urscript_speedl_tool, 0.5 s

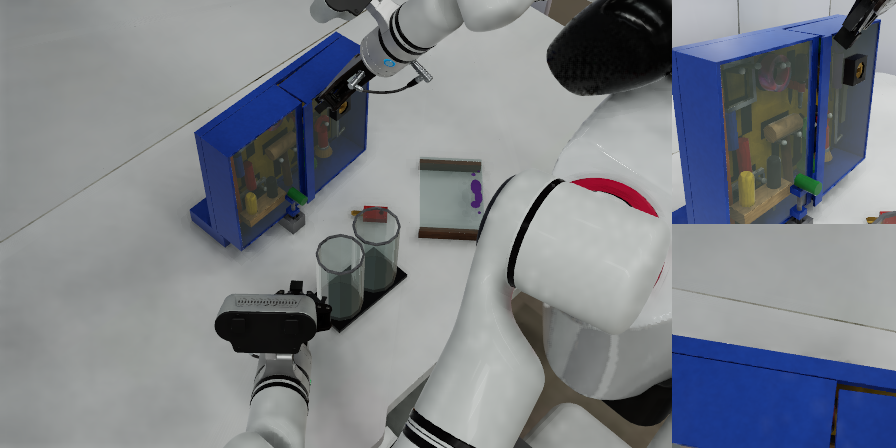R -14 826 831, -49 82 29, 52 0 86, 0. L -47 899 580, 4 42 91, 100 0 -4, 0. Camera 1050, 0 80 60, 100 0 0

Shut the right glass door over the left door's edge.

speedl(in_tool([-0.009, -0.006, -0.007, 0.00, 0.01, 0.00]), a=5) # right
rq_move(255) # right
speedl(in_tool([0.000, 0.000, 0.000, 0.00, 0.00, 0.00]), a=5) # left
rq_move(255) # left
